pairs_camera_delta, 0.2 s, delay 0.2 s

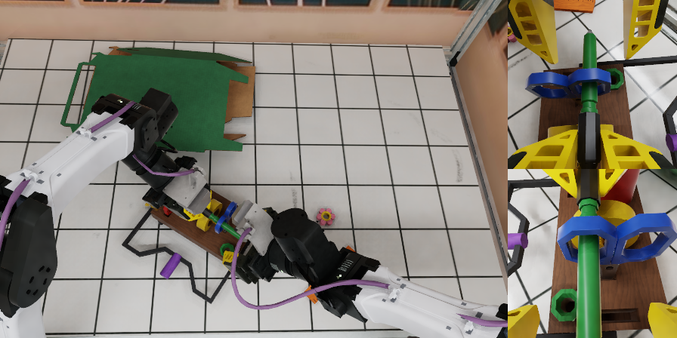R -22 127 789, -69 -13 71, 54 -74 39, 69. L -96 71 783, 59 63 50, -57 77 -30, 14. Camera 859, 5 -44 -90

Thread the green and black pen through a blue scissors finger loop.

R: position x=-5 y=-9 z=-11 rotation rx=+1.0 ry=-1.2 rz=+1.1 grip=-1 | L: grip=-14
